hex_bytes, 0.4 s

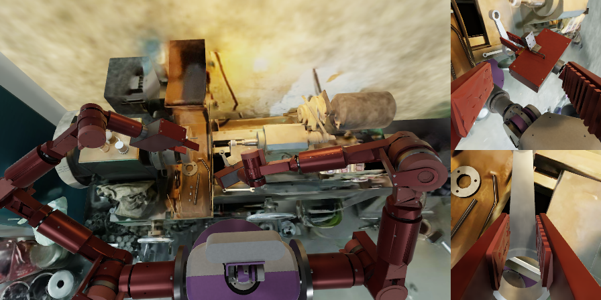R 5 956 318, -27 86 44, 89 5 46, 18. L -124 731 306, 67 74 0, 74 -67 -9, 54. Camera 1105, -1 92 38, 100 1 0

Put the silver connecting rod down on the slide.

6649CBB2E5CE5F5BAFFFF8007FF8018007FF7FF66A
